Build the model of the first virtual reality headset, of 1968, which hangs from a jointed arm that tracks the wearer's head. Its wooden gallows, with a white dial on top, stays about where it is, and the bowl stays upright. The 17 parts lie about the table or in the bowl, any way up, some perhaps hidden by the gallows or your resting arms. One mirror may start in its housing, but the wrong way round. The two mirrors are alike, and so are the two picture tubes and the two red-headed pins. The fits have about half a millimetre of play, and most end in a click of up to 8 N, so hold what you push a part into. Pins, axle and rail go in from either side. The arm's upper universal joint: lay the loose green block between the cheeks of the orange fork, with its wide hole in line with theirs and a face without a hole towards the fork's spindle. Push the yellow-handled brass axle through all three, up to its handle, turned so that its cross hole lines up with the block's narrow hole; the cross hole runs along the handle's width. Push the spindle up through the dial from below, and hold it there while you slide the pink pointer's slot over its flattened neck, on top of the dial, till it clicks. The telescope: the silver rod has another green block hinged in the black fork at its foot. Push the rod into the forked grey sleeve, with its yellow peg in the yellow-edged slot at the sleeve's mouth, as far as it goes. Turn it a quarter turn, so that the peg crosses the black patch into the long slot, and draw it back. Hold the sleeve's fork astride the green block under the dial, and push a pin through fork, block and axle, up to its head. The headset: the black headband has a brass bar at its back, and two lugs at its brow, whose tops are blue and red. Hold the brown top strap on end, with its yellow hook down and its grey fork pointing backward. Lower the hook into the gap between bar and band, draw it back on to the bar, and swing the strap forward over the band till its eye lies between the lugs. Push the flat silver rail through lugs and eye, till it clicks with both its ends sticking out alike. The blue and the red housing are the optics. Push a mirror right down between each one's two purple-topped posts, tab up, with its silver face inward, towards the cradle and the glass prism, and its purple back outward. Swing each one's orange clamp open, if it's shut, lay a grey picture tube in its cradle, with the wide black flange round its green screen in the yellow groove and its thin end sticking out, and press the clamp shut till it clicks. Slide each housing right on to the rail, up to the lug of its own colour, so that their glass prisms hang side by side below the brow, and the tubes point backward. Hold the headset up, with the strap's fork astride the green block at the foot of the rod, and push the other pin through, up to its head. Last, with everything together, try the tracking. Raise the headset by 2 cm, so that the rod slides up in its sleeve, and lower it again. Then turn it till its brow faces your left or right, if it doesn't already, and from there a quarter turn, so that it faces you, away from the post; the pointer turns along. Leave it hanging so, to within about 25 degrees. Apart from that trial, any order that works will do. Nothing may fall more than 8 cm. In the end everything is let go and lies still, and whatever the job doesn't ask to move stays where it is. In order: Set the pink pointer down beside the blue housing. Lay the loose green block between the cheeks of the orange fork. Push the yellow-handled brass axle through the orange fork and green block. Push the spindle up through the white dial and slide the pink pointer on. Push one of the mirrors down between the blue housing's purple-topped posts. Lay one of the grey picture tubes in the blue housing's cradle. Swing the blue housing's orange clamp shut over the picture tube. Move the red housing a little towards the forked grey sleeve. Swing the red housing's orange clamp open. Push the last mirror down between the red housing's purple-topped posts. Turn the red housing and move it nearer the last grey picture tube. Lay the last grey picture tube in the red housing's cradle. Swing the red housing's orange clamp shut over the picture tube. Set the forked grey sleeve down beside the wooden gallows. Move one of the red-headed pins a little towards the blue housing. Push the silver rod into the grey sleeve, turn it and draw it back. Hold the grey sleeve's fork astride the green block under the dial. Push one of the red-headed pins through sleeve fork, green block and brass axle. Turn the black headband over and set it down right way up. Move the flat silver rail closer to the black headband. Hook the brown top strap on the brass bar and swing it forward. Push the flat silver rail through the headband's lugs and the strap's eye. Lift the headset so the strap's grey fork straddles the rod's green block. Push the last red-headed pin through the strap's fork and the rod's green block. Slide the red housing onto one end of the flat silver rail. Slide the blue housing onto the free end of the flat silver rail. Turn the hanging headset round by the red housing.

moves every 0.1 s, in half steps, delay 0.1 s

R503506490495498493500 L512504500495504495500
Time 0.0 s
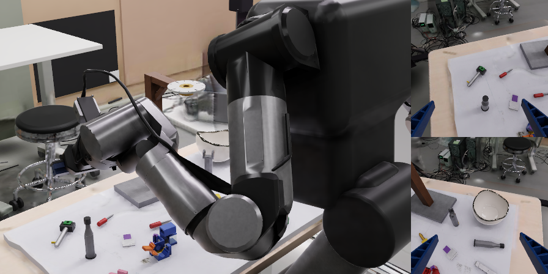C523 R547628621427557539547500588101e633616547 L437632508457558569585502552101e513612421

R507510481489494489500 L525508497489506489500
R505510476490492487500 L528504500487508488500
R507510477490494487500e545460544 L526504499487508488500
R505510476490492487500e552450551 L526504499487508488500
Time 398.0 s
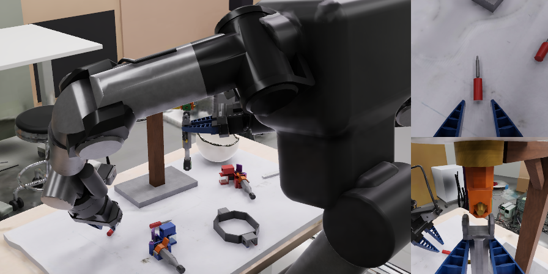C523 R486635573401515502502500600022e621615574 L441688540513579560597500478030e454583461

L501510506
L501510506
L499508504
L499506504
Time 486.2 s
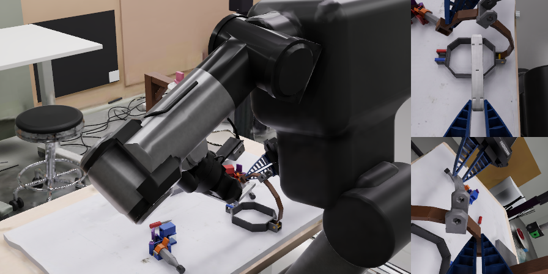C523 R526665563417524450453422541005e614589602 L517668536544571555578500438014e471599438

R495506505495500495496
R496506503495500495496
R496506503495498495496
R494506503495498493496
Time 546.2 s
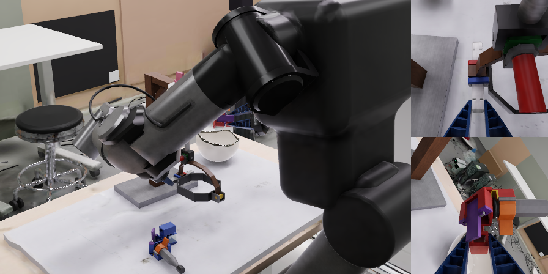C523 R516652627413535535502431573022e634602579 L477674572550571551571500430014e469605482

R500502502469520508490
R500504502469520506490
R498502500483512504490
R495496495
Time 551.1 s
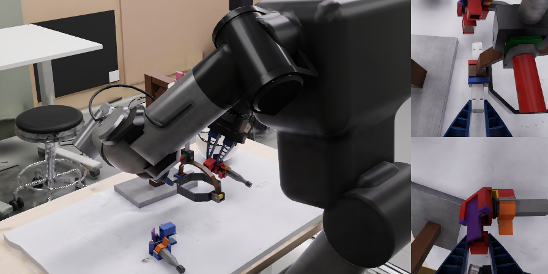C523 R503674600461589478579520442022e582616579 L477674572550571551571500430014e469605482

R491498489488506498490e499486522
R495500495490504497490
R493502489486506496490
R490498487484508496490
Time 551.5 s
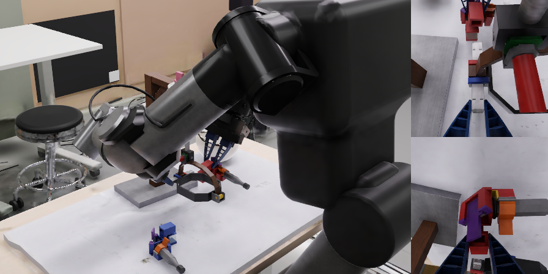C523 R501674598462588472576513437022e581614581 L477674572550571551571500430014e469605482

R490498485484508496490
R491496489488506498490
R491496491492502499490e502492512
R493498491e504492513
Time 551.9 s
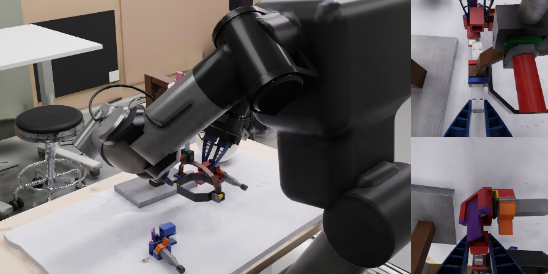C523 R500674596462586466573506432022e578613581 L477674572550571551571500430014e469605482

R495500495500500498490
R493500493498502500490
R491498491496502499490
R491500491
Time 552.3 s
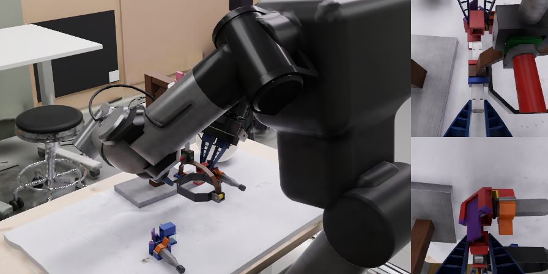C523 R499674595462586465573504431022e578612583 L477674572550571551571500430014e469605482

R491498491496500499490
R491498489
R491498489496502499490e503496506
R491498489e503496508
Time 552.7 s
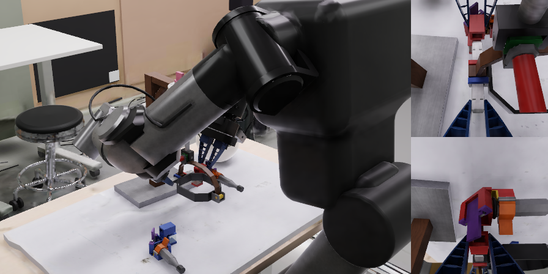C523 R497674592462585462572501430022e577612583 L477674572550571551571500430014e469605482

R497500496498500500490
R496500498
hold
hold
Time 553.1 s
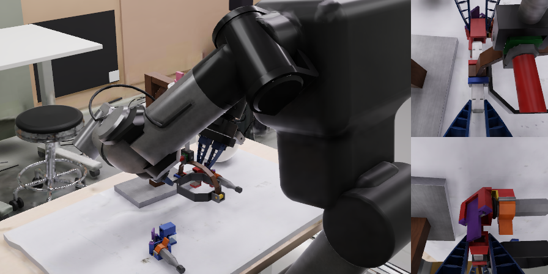C523 R497674592462584462572500430022e576611583 L477674572550571551571500430014e469605482

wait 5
R500496500
R500494502502498498490
R498496500
R498498498
R497500496
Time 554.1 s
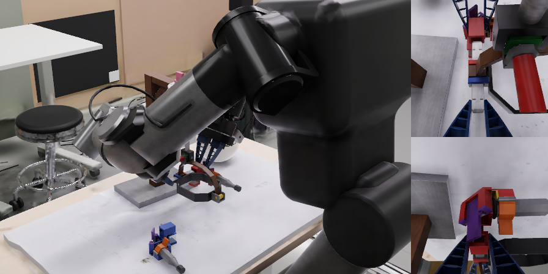C523 R496673592463585462572501431022e576611584 L477674572550571551571500430014e469605482

R495500493
R491500489
R491502489
R491500489
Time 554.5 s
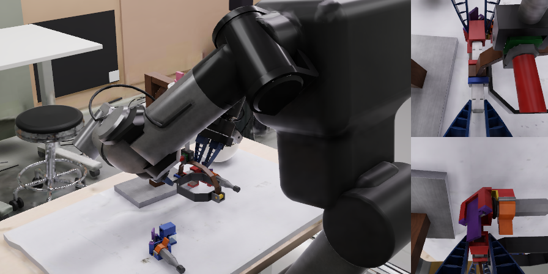C523 R495673590463585462572501431022e575611583 L477674572550571551571500430014e469605482

R491500491
R491500491e501496506
R491500491e501496506
R497502496
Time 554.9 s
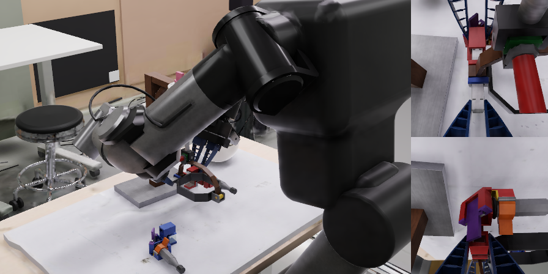C523 R493673588463585462572501431022e575611583 L477674572550571550571500430014e469605482

R495500495
R493500493
R493500493
R493502491
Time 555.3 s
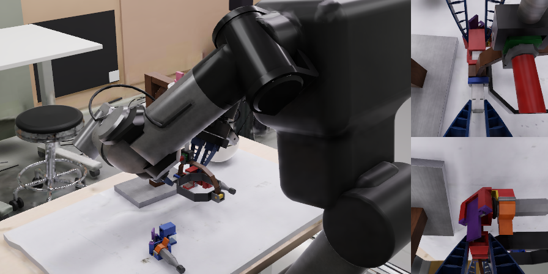C523 R492673588463585462572501431022e574611583 L477674572550571550571500430014e469605482

R493500493
R493500493
R493500491
R491500491
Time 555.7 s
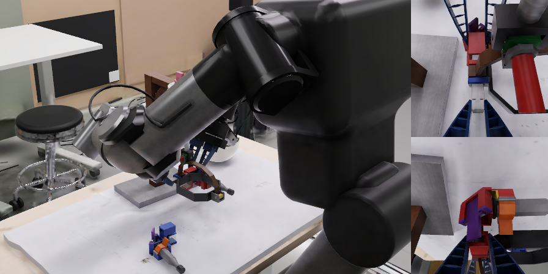C523 R491673587463585462572501431022e574611583 L477674572549571550572500430014e469605482

R493500491e501496506
R495500493e503496508
hold
hold
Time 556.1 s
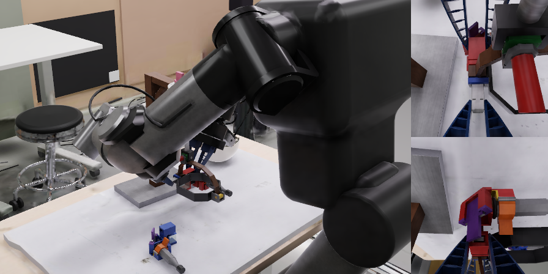C523 R490673585463585462572501431022e573610584 L477674572550571550571500430014e469605482

hold
hold
L502500500500500500514
L502500500500500500508
L500500500500500500505
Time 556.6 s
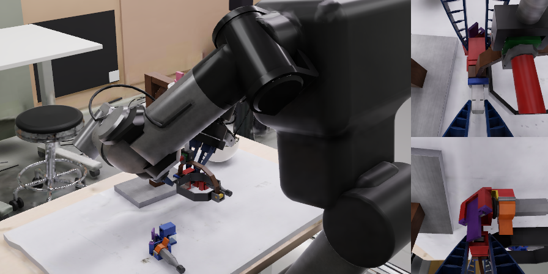C523 R489673585463585462572501431022e573610584 L478674573550570551571500430023e469605482

L496502498
hold
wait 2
L487484488
L475468475
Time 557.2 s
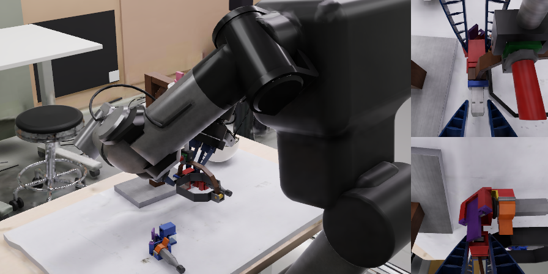C523 R489673585463585462572501431022e573610584 L477674572550571550571500430021e469604481

L480474483
L495492495
hold
hold
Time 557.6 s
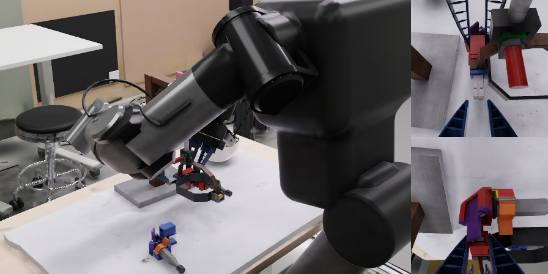C523 R489673585463585462572501431022e573610584 L474670569549571550572500430021e467603478

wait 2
L499502490500502498500e499500496
L495512461500506498500e495498479
L484524423501510496500e487494458
L480530391501514494500e485490444
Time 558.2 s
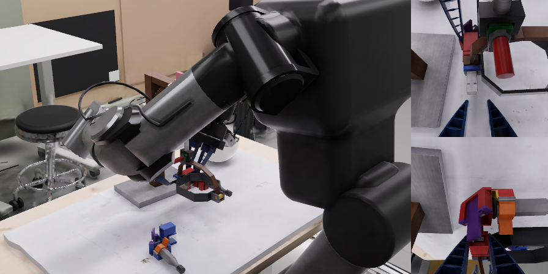C523 R489673585463585462572501431022e573610584 L474671564552569550569500427021e466603475

L478530372501512494500e484486433
L479524366503512492500e485482428
L480514370503510492500e489478432
L480506389505506495500e492478440
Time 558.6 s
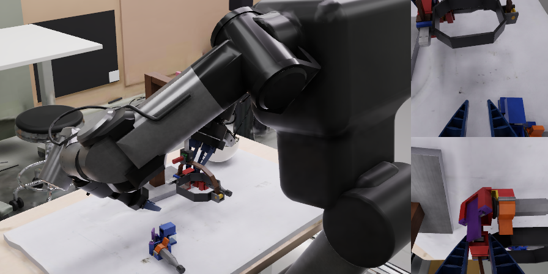C523 R489673585463585462572501431022e573610584 L470675537562564546560499420021e463599461

L483502413504504497500e494480453
L489502444e498488471
L495502477e500494488
L499500494
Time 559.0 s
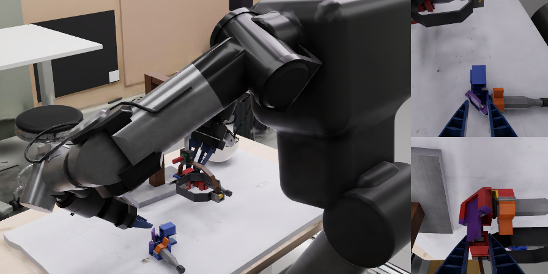C523 R489673585463585462572501431022e573610584 L468675525563562546559500419021e462597454

L500500500
hold
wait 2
L507508505502500500519
L513514510502500500519
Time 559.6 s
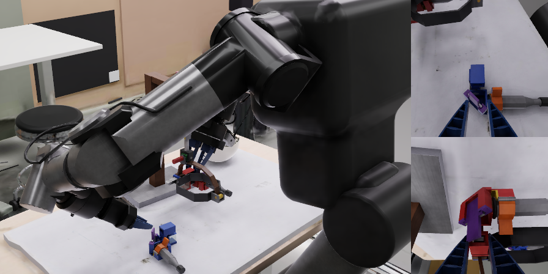C523 R489673585463585462572501431022e573610584 L468676525563562546559500419025e462597454

L519516510500502500511
L515514510
L513512510
L511510509
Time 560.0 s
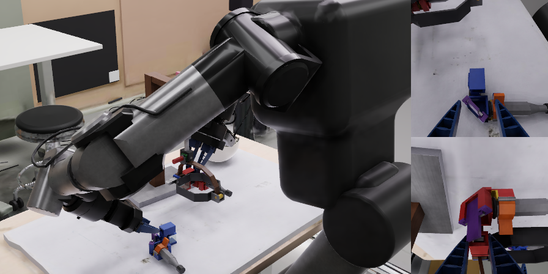C523 R489673585463585462572501431022e573610584 L471678527563562546558501419039e463598455

L507508505
L507508505502500500500
L507508505
L509510505e497496506
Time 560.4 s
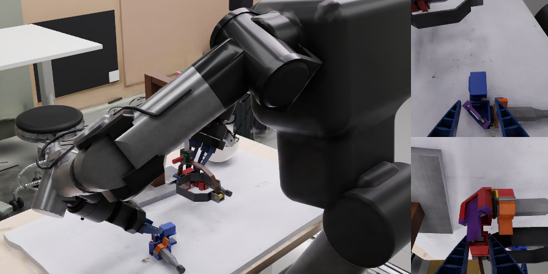C523 R489673585463585462572501431022e573610584 L472680528563562547558502419039e464599456

L507508505e495496507
L504508502
L503506504
L505506505
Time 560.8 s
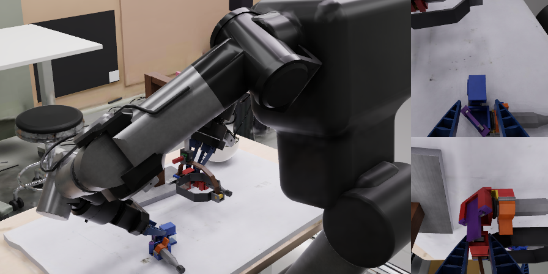C523 R489673585463585462572501431022e573610584 L474681529563561547559502419039e464599456

L504504502
L506506503
L507506505
L507508505
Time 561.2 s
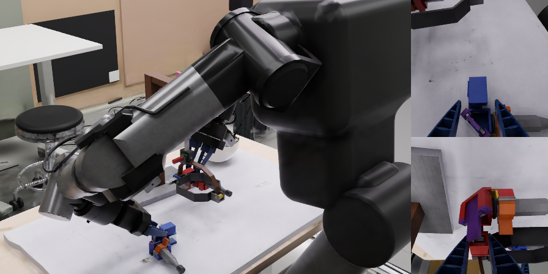C523 R489673585463585462572501431022e573610584 L475682530563562547559502419039e464600457

L506508503
L506508503
L505506505
L506506503
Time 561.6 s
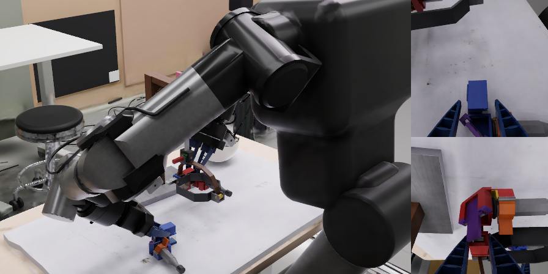C523 R489673585463585462572501431022e573610584 L476683531563561547558502419039e464601458

L502504500500502500461
L502502500500502500460
L500502500500500500475
L500502500500500500479
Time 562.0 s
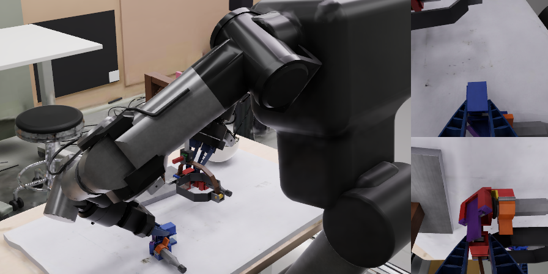C523 R489673585463585462572501431022e573610584 L476684531564561547558502419022e465601458

L500502500500500500479
L500500500500500500479
L500500500
L498502500
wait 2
L494484497
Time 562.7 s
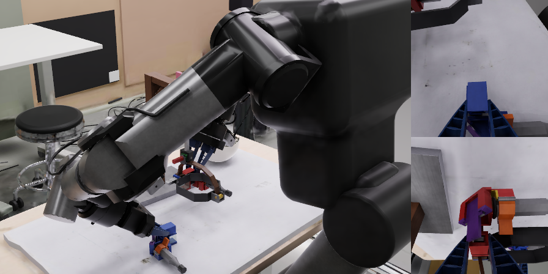C523 R489673585463585462572501431022e573610584 L477684531564561547558502418022e464601458

L489468493
L485460490
L487458490
L493474495
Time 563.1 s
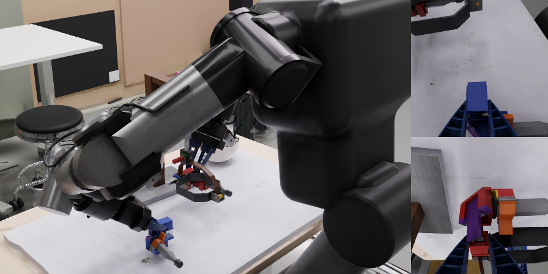C523 R489673585463585462572501431022e573610584 L474677530564562546558502418022e463598455

L498490500
L502496500
L502496500
hold
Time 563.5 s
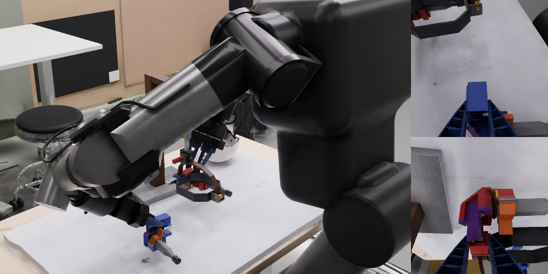C523 R489673585463585462572501431022e573610584 L474676529564562546558502418022e462597454

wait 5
L499500524500496500490e498500516
L494498578501490496490e493504556
L490494638501484496490e492502606
L485486667500482500490e495492630
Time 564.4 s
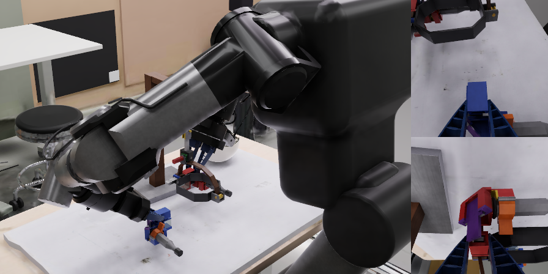C523 R489673585463585462572501431022e573610584 L473676544561560551564500423022e462596464

L480480655501486504490e500482625
L483484605501492506490e505482589
L490494543e503490539
L497502508
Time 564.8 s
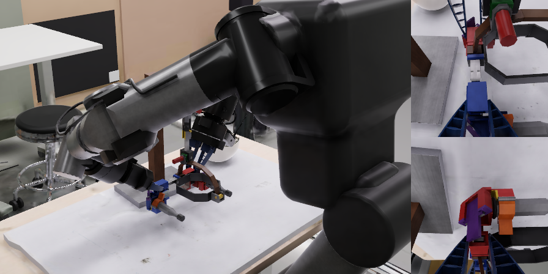C523 R489673585463585462572501431022e573610584 L470673565557560556569502428022e461595480

hold
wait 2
L500504498500498500490
L502506496500496500490
L504506497
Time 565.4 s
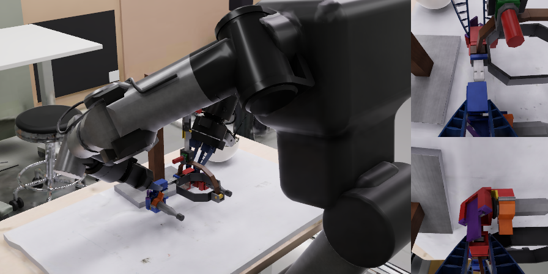C523 R489673585463585462572501431022e573610584 L470673566556561557570502429022e461594481

L504502501
L505502505
L509502505
L511500509
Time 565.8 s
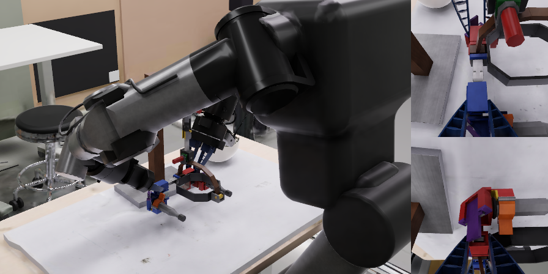C523 R489673585463585462572501431022e573610584 L471674566555561557571502430022e461595480

L513500510
L513498510
L511500509
L509500509
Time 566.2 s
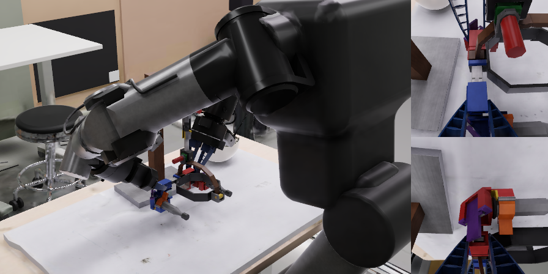C523 R489673585463585462572501431022e573610584 L473674568555561557571502430022e462595481

L509500509
L505500507
L509500507
L509500507
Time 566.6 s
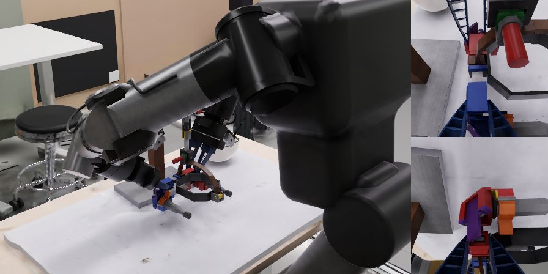C523 R489673585463585462572501431022e573610584 L474674569555561557571502430022e462595481

L509500507
L511500507
L509498507
L511498507
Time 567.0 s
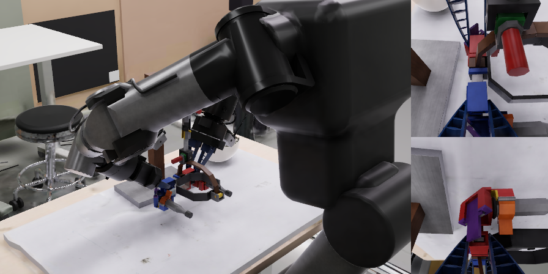C523 R490673585463585463572501431022e573610584 L475674570555561557571502430022e462595482

L513498510
L515498512
L517498512
L513498510
